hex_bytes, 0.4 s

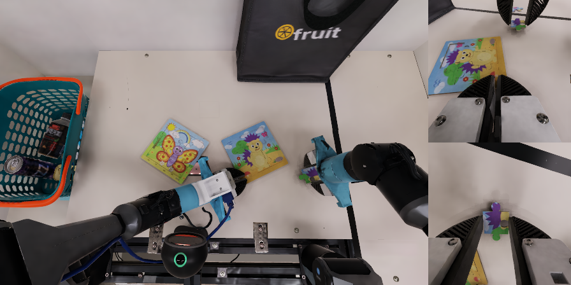R 268 557 70, 3 100 6, 28 5 -96, 38. L 69 564 58, 81 50 31, 35 2 -94, 4. Camera 585, -1 96 28, 100 1 0

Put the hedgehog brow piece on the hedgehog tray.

4DF41978D8107EE6D6A52800800800800800800F6A
